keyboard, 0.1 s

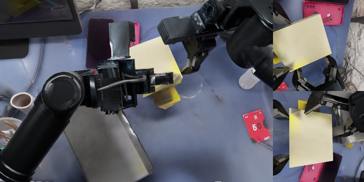R 106 754 313, -38 91 -15, -36 0 93, 81. L 40 739 252, 43 83 36, 90 -42 -11, 93. Camera 860, 0 96 28, 100 0 0

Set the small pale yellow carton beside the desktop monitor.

R> d9 w12 e1 x1 L> d8 f1 w13 e1 x3
